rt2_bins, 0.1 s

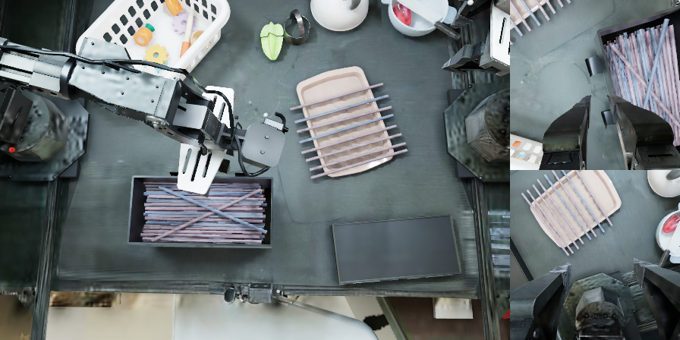R 54 -279 278, 10 34 -94, 96 -27 0, 62. L -99 55 201, -7 -25 -97, -97 23 1, 16. Camera -250 -8 838, 21 3 -98, 1 -100 -3

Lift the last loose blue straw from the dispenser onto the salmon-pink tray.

0 128 128 128 128 128 128 0 121 135 129 129 127 124 187
